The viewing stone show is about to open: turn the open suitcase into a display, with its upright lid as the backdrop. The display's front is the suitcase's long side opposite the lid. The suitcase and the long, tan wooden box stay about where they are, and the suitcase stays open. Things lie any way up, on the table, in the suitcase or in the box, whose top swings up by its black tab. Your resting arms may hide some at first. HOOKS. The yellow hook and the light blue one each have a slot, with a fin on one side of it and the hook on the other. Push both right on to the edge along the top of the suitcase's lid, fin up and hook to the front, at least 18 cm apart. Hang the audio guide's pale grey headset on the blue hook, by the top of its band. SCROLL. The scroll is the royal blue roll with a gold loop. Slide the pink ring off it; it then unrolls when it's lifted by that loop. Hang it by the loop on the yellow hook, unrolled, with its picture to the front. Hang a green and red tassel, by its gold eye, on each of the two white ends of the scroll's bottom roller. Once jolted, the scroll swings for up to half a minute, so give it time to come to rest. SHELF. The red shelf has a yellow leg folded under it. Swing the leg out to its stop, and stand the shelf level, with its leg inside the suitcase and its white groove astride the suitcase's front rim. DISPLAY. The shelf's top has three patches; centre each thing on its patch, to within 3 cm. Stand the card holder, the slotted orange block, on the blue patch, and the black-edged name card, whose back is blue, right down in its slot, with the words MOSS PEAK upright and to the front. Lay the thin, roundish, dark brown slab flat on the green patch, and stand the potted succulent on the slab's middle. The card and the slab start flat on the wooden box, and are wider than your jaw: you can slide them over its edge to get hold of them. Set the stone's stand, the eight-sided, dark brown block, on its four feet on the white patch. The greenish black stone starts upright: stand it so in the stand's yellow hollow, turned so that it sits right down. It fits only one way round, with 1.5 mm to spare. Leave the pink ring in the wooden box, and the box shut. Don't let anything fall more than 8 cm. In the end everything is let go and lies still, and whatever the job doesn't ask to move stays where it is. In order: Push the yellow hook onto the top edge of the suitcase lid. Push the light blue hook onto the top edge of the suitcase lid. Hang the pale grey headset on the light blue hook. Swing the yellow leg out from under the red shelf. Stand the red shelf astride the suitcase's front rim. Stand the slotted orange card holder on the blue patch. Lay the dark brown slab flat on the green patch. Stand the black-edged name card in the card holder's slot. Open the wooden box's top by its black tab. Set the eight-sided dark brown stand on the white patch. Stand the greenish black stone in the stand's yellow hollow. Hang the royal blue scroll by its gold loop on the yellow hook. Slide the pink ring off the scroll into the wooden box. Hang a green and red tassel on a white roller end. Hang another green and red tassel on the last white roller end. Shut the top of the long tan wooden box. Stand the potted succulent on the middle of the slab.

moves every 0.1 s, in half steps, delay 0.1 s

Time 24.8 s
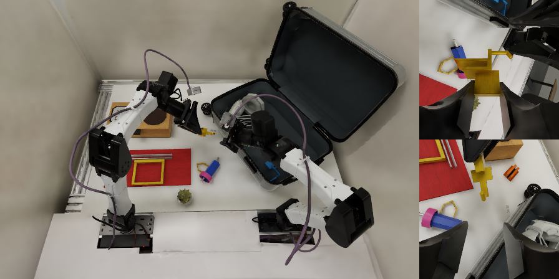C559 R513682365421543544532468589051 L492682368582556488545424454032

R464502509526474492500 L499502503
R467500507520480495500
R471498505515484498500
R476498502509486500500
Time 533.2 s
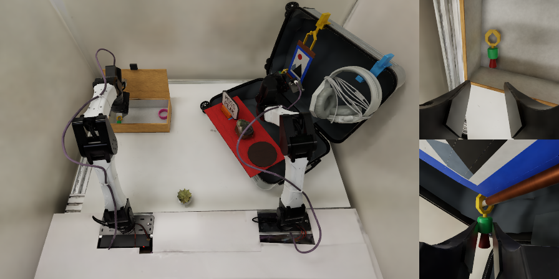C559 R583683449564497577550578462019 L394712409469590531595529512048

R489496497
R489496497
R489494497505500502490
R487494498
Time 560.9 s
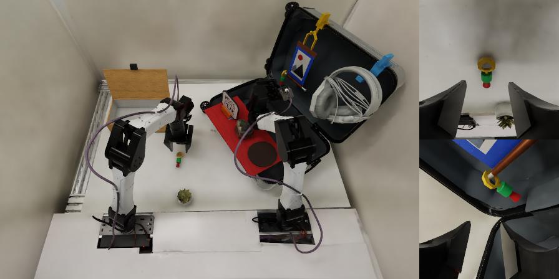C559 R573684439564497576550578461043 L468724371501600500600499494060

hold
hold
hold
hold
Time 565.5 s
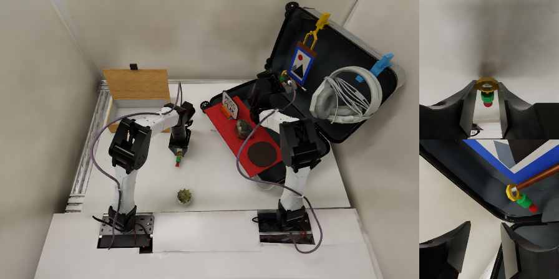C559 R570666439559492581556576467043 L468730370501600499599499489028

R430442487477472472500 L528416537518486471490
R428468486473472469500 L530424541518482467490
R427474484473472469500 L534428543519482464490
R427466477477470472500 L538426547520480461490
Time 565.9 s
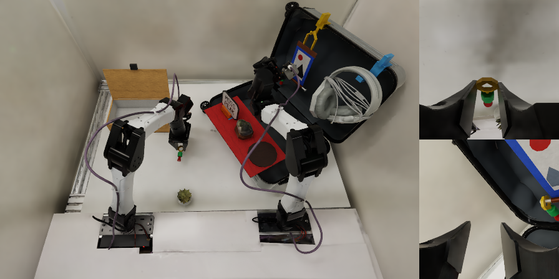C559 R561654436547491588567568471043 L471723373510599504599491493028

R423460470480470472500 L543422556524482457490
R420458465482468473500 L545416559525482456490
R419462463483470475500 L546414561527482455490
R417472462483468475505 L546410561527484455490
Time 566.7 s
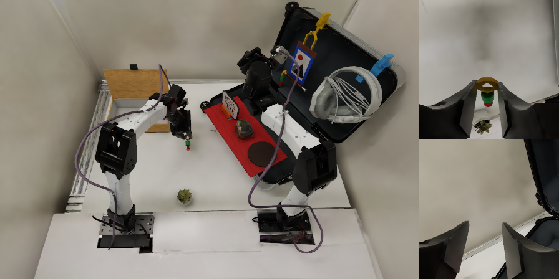C559 R540637424520493598584553487048 L479713383535592519593464503028

R419488450488466475500 L543392563530488451490
R417490446487466473500 L542388561530490451490
R417494443487466473500 L542384561530492448490
R424498447488468475500 L537384557530494451490
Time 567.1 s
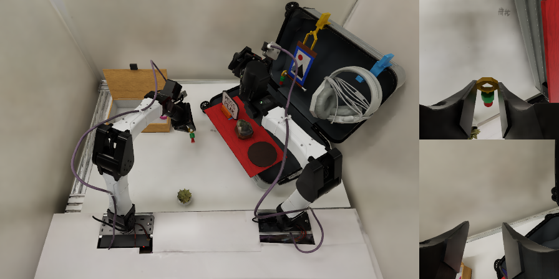C559 R528632415503495600589546499048 L483705389548583528586449504028

R425504444489466472500 L534376556530496448490
R425510441488466470500 L533370555532498447490
R434514448489470472500 L530376549531498453490
R430520445488468470500 L529366548533500449490
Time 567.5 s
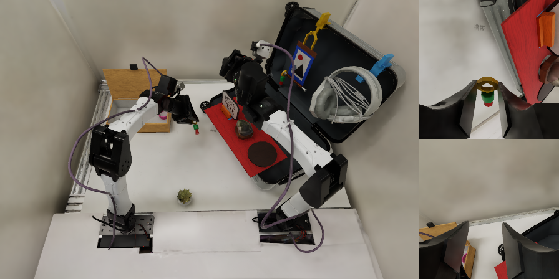C559 R518630407487499599592538512048 L487697395560572535576435502028

R429528444488466467500 L528356546537502447490
R443528456490472471500 L524368539533504453490
R445538455488472467500 L520360535535506453490
R446544457489472465500 L518354531537508452490
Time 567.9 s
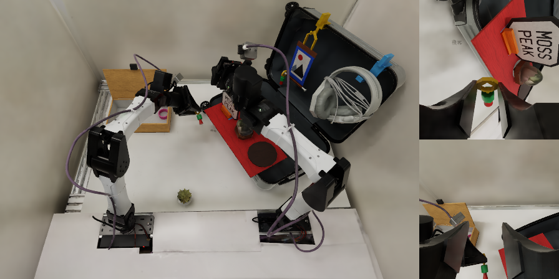C559 R509632399474505596593528524048 L490687401570558542565424497028

R454540464491476468500 L514368524534508458490
R454550464490476466500 L508356523537510456490
R457556465490476462500 L505346518541512454490
R466550473491482468500 L505360513539510459490
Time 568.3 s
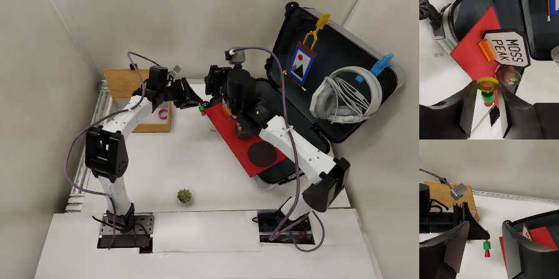C559 R504637394465514592593517533048 L492677405579542545552415489028

R465558474492482465500 L500354509542512460490
R469562481492482465500 L498358501541514463490
R470566483491484464500 L495364496540514466490
R473560490492486470500 L492384493534512474490
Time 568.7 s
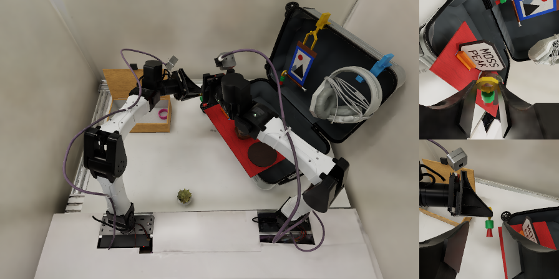C559 R500642389460521589591507540048 L492666408585526546539411477028

R477550497494490478500 L491392489533510477490
R481542504496494484500 L492398486531510478490
R483538507495496487500 L490398487532510480490
R483538507494496490500 L488404486530510481490
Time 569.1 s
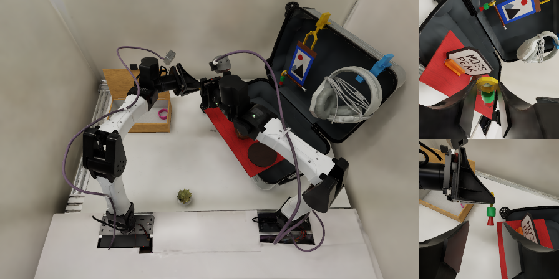C559 R500644388459524588591503542048 L492659408587516546532410470028

R483538507494496490500 L487410485528508484490
R482532505495496491500 L487414485526508485490
R488522502496498493500 L488416484526506485490
R493510499 L488414484526506485490
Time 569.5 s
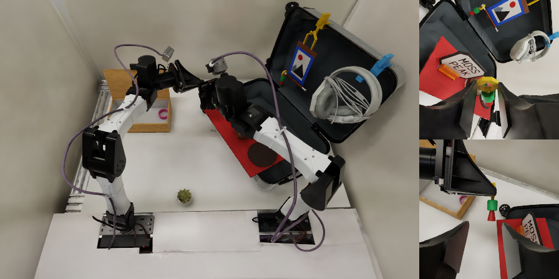C559 R498649389458528586590499544048 L492655408589511545528410466028

L487418485525506488490
R503490501 L487426485524506489490
R503490501 L487432485520504491490
R503492501 L488434484520504491490
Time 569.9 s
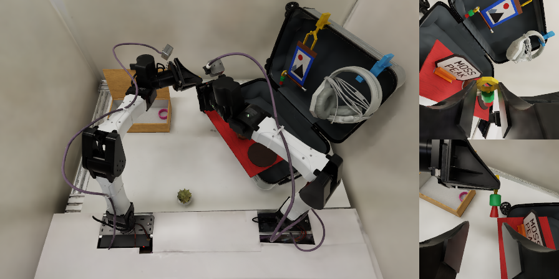C559 R497649389458529586590499544048 L492653409589507544525411463028

R503494501 L488436484518504492490
R503498501 L488438484519504494490
R503496501 L489444485518504495490
R503496501 L492454491516502496490
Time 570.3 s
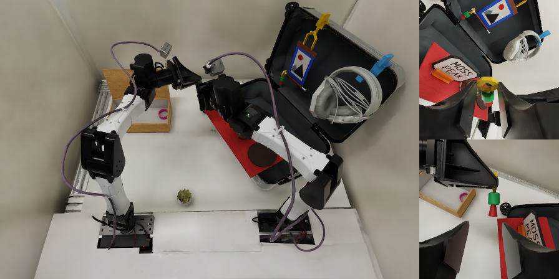C559 R497649389458529586590499544048 L491649407590504543523412459028

R503496501 L497472495510502497490
L501490502
L502502503
L501508506
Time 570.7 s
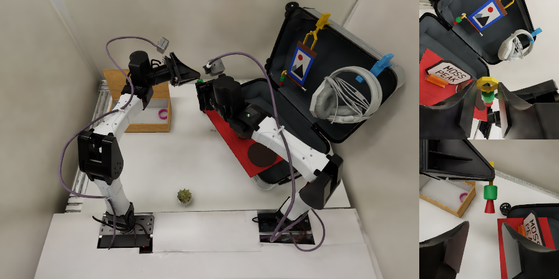C559 R497649389458529586590499544048 L491644406591499542521414454028

L501510506
L501512506
L500510504
L500512504
L500510504
L500510504
L500510504
L500510504
L500508504
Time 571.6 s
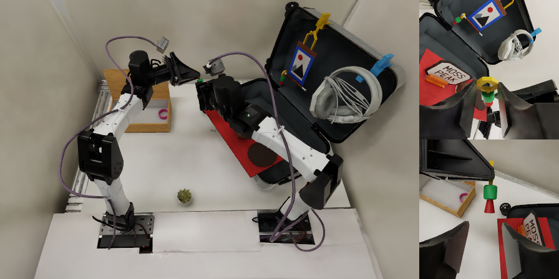C559 R497648389458528586590499544048 L491644406591500542521414454028

L502508503
L502508503
L502506503
L502506503
L502506503
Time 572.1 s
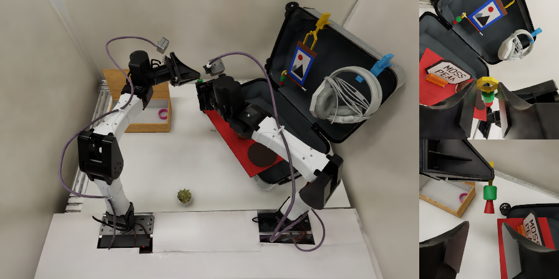C559 R497648389458528586590499544048 L491644406591500542521413455028

L501502502
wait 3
R500496509
R502494520502502499500
R496496530
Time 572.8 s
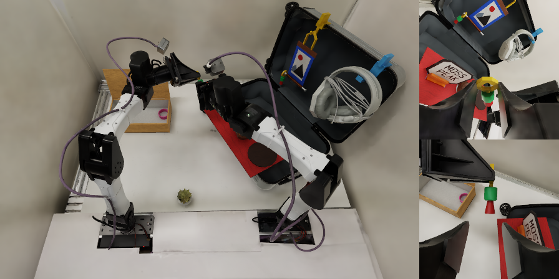C559 R497647389458527587590500544048 L491645406591501542521413455028

R490508540
R485528547496500493500
R482540545493500492500
R480540539493498492500
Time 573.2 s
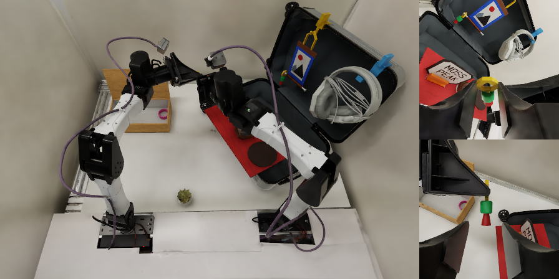C559 R497645394460526588591500541048 L491645407591500542521413455029

R484532525496496493500
R487528521497496495500
R487526521497496495500
R484528525497496495500
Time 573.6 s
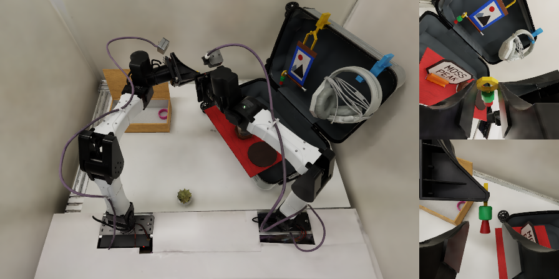C559 R496646396460526588591500541048 L491645407591500542521413455029

R482528529497496495500
R484530528497496495500
R485528522497496495500
R489524518498496497500
